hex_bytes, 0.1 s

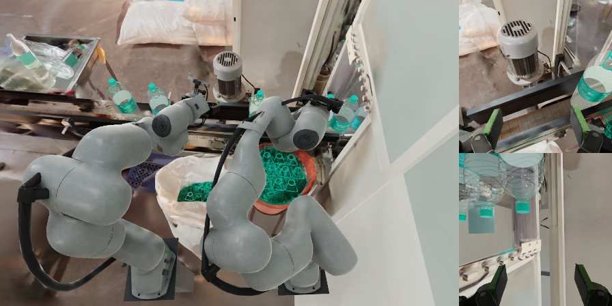R 348 736 691, 41 35 84, -90 0 44, 87. L -98 821 741, 35 51 79, 91 3 -42, 88. Camera 1182, -1 86 50, 100 1 0

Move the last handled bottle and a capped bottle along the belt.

84380283D8367E580C00982F89E8287C37FB826016
